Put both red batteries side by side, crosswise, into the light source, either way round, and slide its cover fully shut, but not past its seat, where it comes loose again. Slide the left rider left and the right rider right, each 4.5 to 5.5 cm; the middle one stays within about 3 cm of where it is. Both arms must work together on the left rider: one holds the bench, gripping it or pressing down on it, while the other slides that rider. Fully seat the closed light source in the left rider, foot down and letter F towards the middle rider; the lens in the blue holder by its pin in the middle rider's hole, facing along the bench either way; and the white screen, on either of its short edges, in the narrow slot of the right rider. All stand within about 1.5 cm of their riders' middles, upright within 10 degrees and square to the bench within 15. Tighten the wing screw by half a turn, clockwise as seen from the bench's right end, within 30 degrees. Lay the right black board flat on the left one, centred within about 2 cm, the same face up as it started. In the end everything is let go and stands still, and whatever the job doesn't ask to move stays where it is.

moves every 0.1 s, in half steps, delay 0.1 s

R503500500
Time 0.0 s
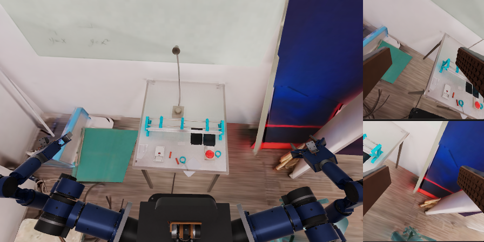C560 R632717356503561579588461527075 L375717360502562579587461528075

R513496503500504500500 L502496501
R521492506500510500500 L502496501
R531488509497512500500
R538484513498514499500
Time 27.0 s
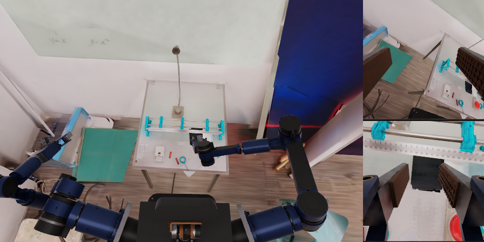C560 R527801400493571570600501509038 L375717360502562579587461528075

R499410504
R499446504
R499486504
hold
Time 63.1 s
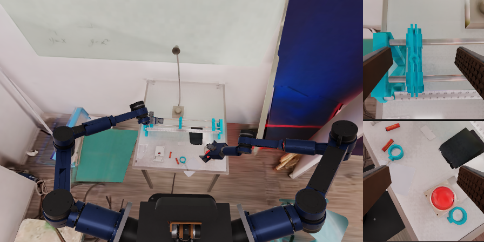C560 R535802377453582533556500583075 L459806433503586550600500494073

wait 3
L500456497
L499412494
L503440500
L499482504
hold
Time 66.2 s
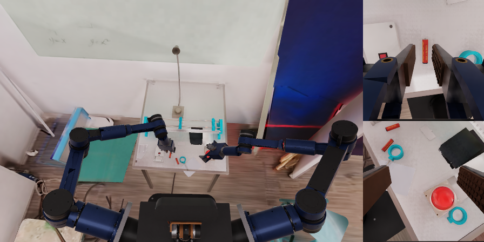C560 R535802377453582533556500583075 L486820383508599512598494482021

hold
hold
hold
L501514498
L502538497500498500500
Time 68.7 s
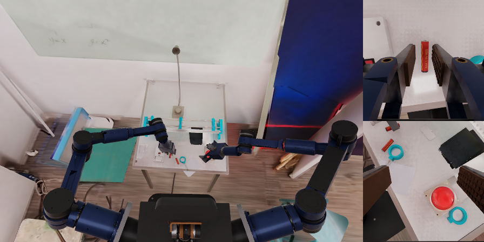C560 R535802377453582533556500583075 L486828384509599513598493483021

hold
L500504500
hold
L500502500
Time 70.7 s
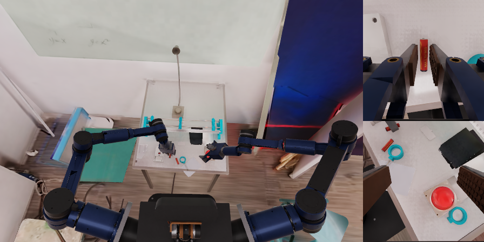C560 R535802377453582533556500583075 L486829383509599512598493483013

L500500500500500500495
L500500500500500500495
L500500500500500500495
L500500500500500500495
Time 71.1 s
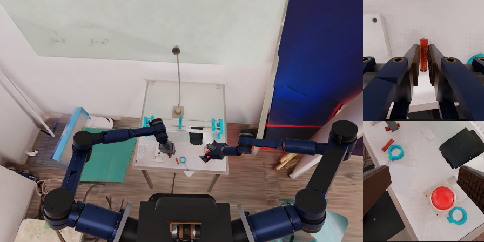C560 R535802377453582533556500583075 L486829383509599512598493483010

L500500500500500500506
hold
hold
hold
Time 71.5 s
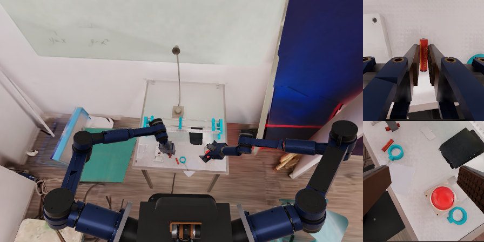C560 R535802377453582533556500583075 L486829383509599512598493483010

L500456500
L500410500
L502440504497464495500
L502482504495426491500
L500500500492420491500
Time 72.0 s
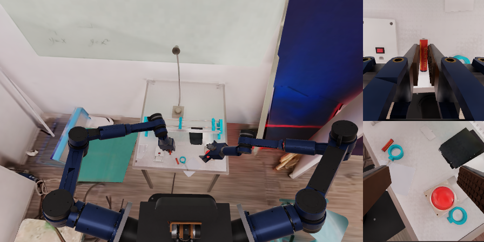C560 R535802377453582533556500583075 L486817384509599513599490504010

L500500500493420489500
L500500500497456495500
hold
hold
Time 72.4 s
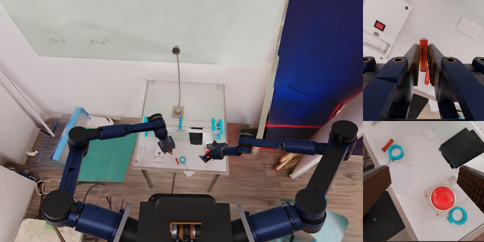C560 R535802377453582533556500583075 L486817384509599513588486546010

hold
hold
L498500499500496500500
L493502499497488500500
L484504500496478502500
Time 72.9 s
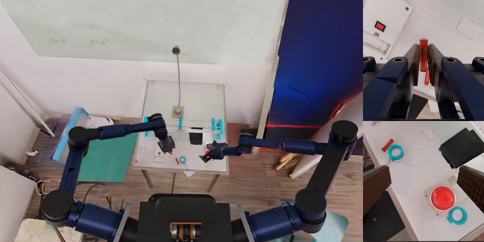C560 R535802377453582533556500583075 L486817384509599513587486548010

L478504498495468503500
L475504496493462505500
L473506496495456506500
L470506496494452508500
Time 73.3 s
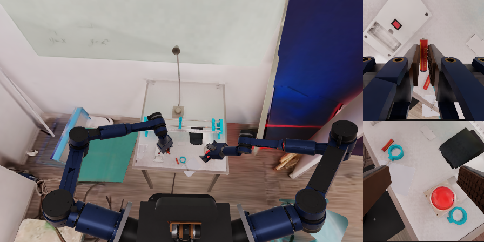C560 R535802377453582533556500583075 L481818383503599510572491569010

L467504494494450508500
L468502492497448507500
L468502492498450509500
L472502493498454509500
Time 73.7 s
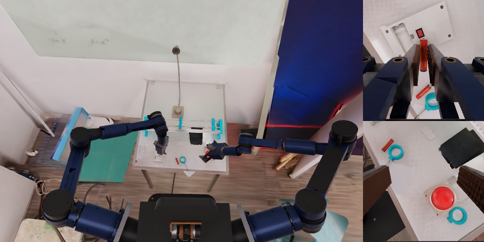C560 R535802377453582533556500583075 L474819382494600506540497591010

L477502494498460509500
L479500494499466507500
L484500495499474504500
L491500498500486503500
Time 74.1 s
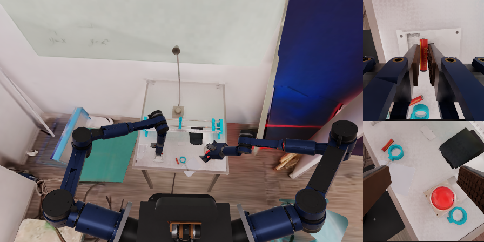C560 R535802377453582533556500583075 L469819380487599502513500599010

hold
hold
hold
hold
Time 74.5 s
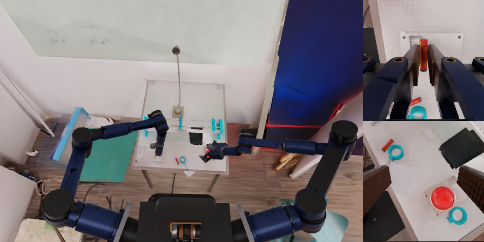C560 R535802377453582533556500583075 L468819380486599501508500600010

hold
L498512496
L494532488
L494536485
L496518492
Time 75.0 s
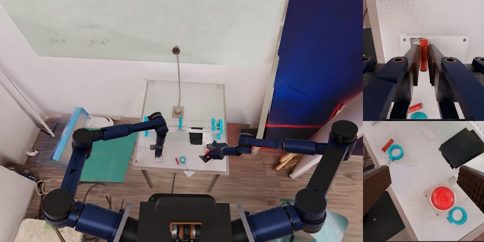C560 R535802377453582533556500583075 L467823379486599501508500600010

L500504497
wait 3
L500502500
L503504500
L503504500
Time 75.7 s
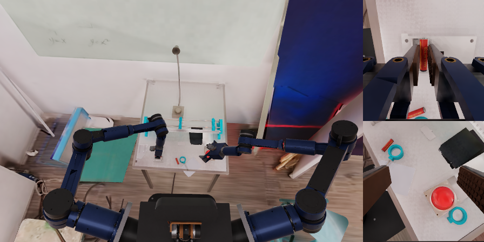C560 R535802377453582533556500583075 L467824378486599501508500600010

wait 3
L500498500
L500496500
hold
L500498500500500500540
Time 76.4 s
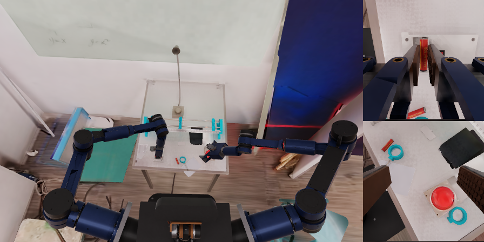C560 R535802377453582533556500583075 L467825378486599501508500600010

L500500500500500500540
L500500500500500500536
L500500500500500500518
L500500500500500500507
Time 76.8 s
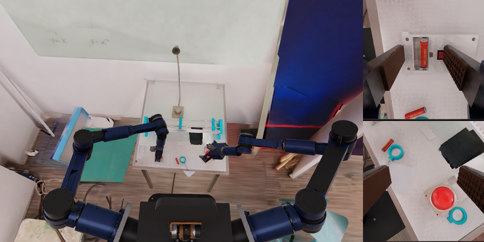C560 R535802377453582533556500583075 L467825378486599501508500600051

hold
hold
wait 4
L500454500
L500410500
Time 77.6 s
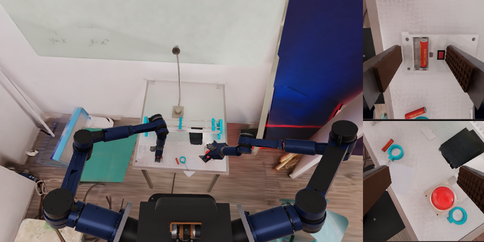C560 R535802377453582533556500583075 L467823377486599500508501600055

L502440504
L499484507
L500500500
hold
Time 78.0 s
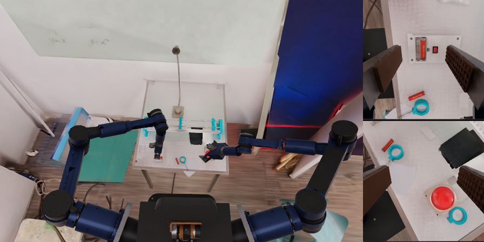C560 R535802377453582533556500583075 L467813378486599501508500600055

hold
L507504498501496498500
L528514497505486491500
L555524492507478482500
L574530487507470475500
L586528482505464471500
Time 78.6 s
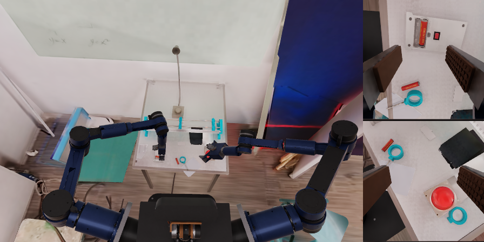C560 R535802377453582533556500583075 L476817377495600504494496600055

L588524476502464471500
L581518475500468472500
L563512476497476478500
L538508484498484486500
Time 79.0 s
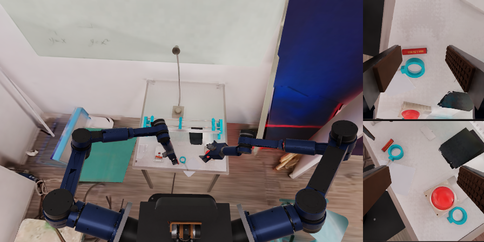C560 R535802377453582533556500583075 L495821373515599507467498594055

L512502494501496496500
hold
hold
hold
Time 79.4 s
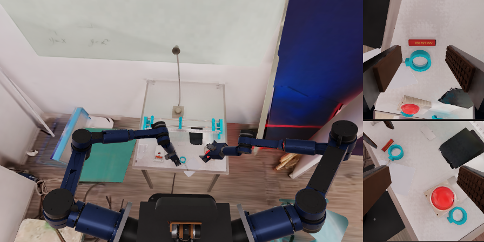C560 R535802377453582533556500583075 L498822372519598508463500593055

hold
L503514500
L506540499
L504544498
L501522496
L500504497
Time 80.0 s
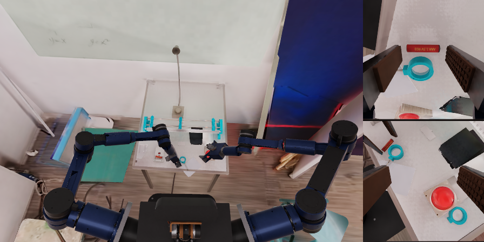C560 R535802377453582533556500583075 L498828371519598508463500593055

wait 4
L500502500
hold
L500502500
L500504500
hold
L500504500
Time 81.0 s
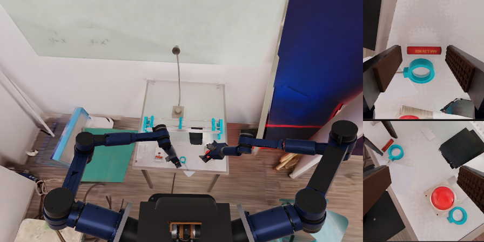C560 R535802377453582533556500583075 L498829371519598508463500593055

hold
L500504500
hold
L500502500
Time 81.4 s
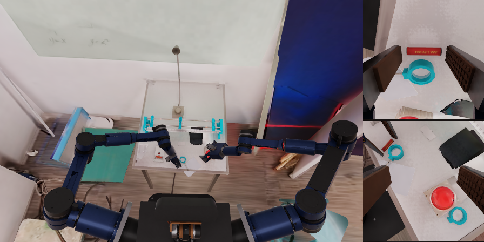C560 R535802377453582533556500583075 L498830371519598508463500593055

L500504500
L500504500
hold
L500504500
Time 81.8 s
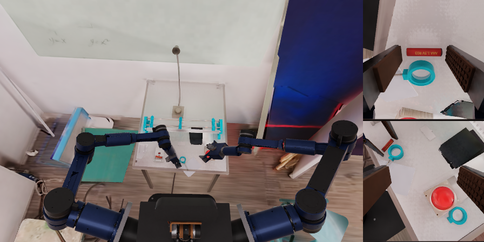C560 R535802377453582533556500583075 L498830371519598508463500593055

L500504500
L500504500
L500500500
hold
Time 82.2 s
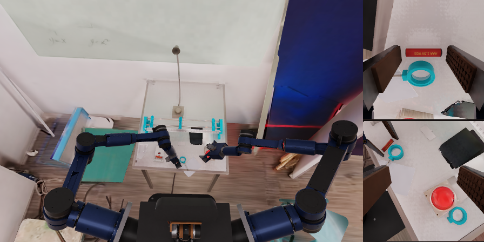C560 R535802377453582533556500583075 L499830371519598508464499593056

hold
hold
L500498500
L500496500
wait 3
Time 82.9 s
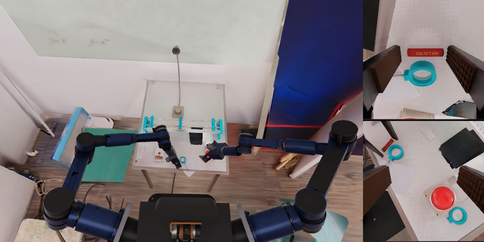C560 R535802377453582533556500583075 L499830371519598508464499593056

hold
L500496500500500500495
L500494500500502500495
L500496500500502500492
L499498502500500500492
L499500502500500500492
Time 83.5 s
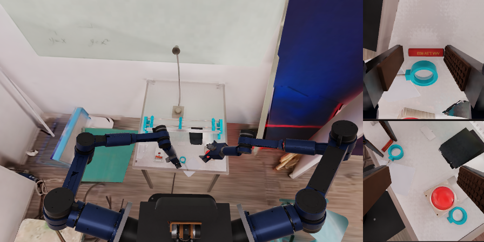C560 R535802377453582533556500583075 L499830370519598508464500593049

L500500500500500500492
L500500500500500500492
L500500500500500500492
L500500500500500500495
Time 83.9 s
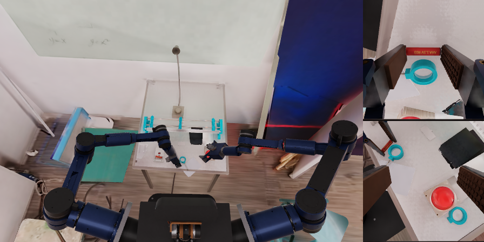C560 R535802377453582533556500583075 L499830371519598508464500593044

L500460500500500500506
L500420500
L501444506
L500486503
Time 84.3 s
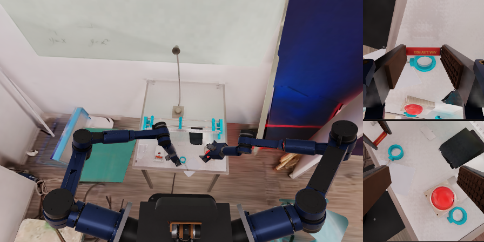C560 R535802377453582533556500583075 L499820371519598507464500593043

L500500500
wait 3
L497500500499496502500
L488502503496488502500
L478504505493476502500
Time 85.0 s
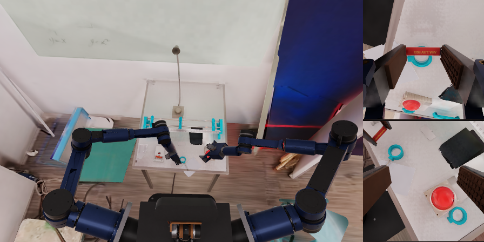C560 R535802377453582533556500583075 L498819371519598508462500593043

L467504507492464504500
L457504509491456505500
L451506510491452505500
L450506508489448507500
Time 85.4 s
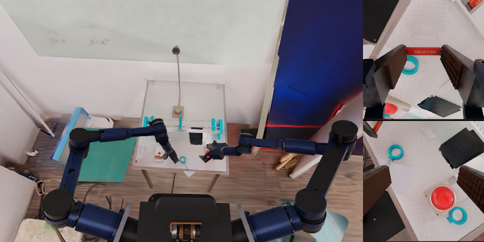C560 R535802377453582533556500583075 L491820373514599506437504578043

L447504509491444508500
L445504508491442508500
L447504506491444508500
L449502506494448508500
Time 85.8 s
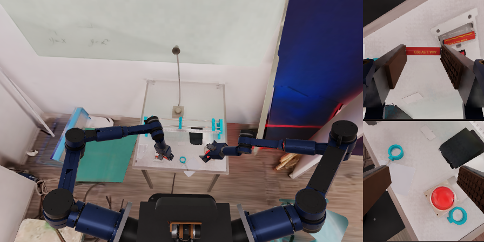C560 R535802377453582533556500583075 L480821374506600503410504544043

L456502503495456506500
L462502503495462506500
L473500502498472506500
L484500500499484504500
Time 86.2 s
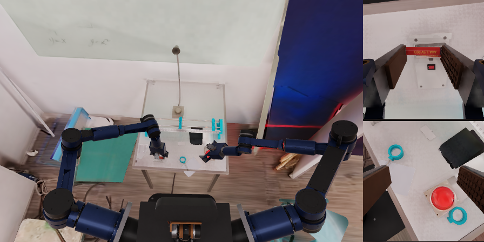C560 R535802377453582533556500583075 L471821375501600501401501513043

L494500501
hold
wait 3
L496510502
L492526507
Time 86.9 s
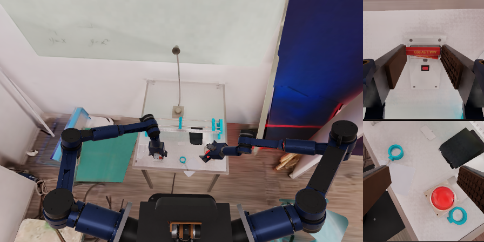C560 R535802377453582533556500583075 L469822375500600500400500508043

L491528505
L493514502
hold
hold
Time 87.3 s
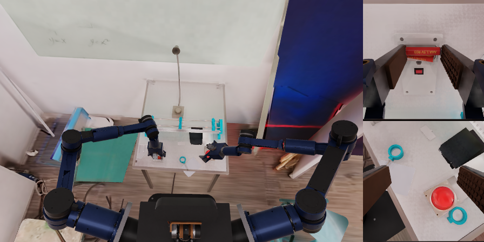C560 R535802377453582533556500583075 L467826376499600500400499507043

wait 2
L503502500
L506502499
L500500500
L500500500
